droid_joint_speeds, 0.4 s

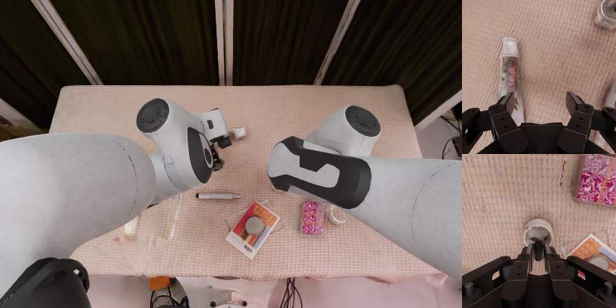R joints -8 12 17 -142 22 154 32, 472 -145 80, 0 23 -97, -100 -3 -1, 14. L joints -11 19 -10 -133 -42 167 46, 539 54 85, 21 -30 -93, -93 -34 -10, 66. Camera 212 0 838, 39 1 -92, 4 -100 0

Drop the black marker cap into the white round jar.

[0.00, 0.00, 0.00, 0.00, -0.01, 0.00, 0.01, 1.00, 0.33, 0.17, -0.33, 0.18, -0.36, 0.13, 0.30, 0.22]
